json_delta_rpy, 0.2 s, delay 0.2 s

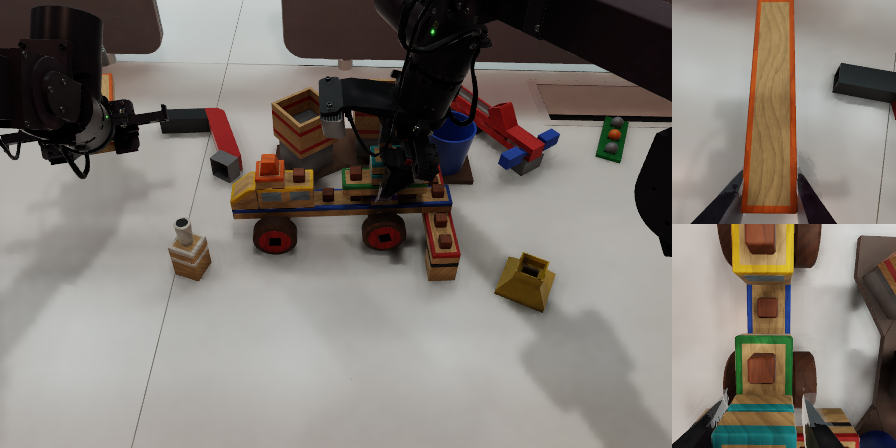R 403 -26 97, -2 27 -96, 100 3 -1, 48. L 474 318 79, 65 19 -73, 28 -96 0, 31. Camera -74 40 533, 68 -2 -74, 0 -100 2

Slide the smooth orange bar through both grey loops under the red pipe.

{"right": {"position": {"x": 1.0, "y": -5.9, "z": 20.3}, "rotation": {"roll": 0.2, "pitch": -0.3, "yaw": -0.5}, "grip": 0.57}, "left": {"position": {"x": -25.6, "y": -12.0, "z": 8.1}, "rotation": {"roll": 0.0, "pitch": 0.1, "yaw": -4.7}, "grip": 0.00}}
